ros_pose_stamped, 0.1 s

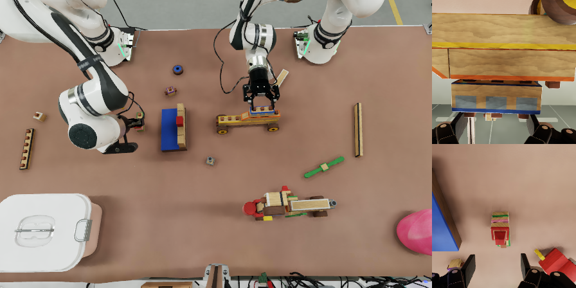R 420 -335 109, -54 -3 -84, 7 -100 -1, 63. L 392 196 157, 100 4 3, -4 100 0, 77. Camera 830 28 933, -35 -2 -94, 0 100 -2
right_pose: {position: {x: 0.4204, y: -0.3353, z: 0.1095}, orientation: {x: 0.959, y: 0.035, z: -0.280, w: 0.004}}
right_gripper: {position: 0.0633}
left_pose: {position: {x: 0.3918, y: 0.1960, z: 0.1570}, orientation: {x: -0.016, y: 0.696, z: 0.013, w: 0.718}}
left_gripper: {position: 0.0775}

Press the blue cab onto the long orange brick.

right_pose: {position: {x: 0.4204, y: -0.3354, z: 0.1095}, orientation: {x: 0.959, y: 0.035, z: -0.280, w: 0.004}}
right_gripper: {position: 0.0640}
left_pose: {position: {x: 0.3910, y: 0.1972, z: 0.1589}, orientation: {x: -0.016, y: 0.699, z: 0.013, w: 0.715}}
left_gripper: {position: 0.0896}
